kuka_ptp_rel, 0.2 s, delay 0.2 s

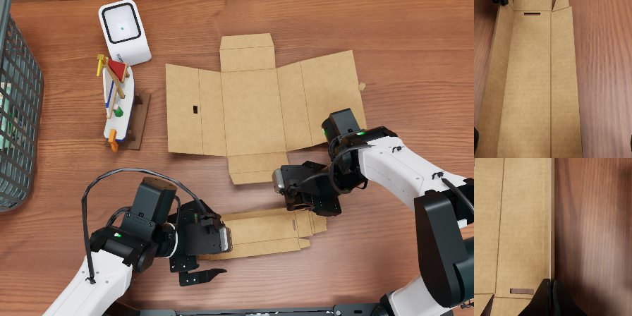R joints 14 101 52 -47 -37 -80, 223 -84 35, -21 57 -79, 98 10 -19, 3. L joints -21 64 22 -24 38 53, 148 70 65, 6 -70 -71, -100 -8 0, 97. Camera 31 32 901, 32 -1 -95, -3 -100 0

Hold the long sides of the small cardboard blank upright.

R: PTP_REL {A1 3.59, A2 -11.08, A3 -10.71, A4 11.93, A5 5.05, A6 2.36}
R: GRIP(0.0)
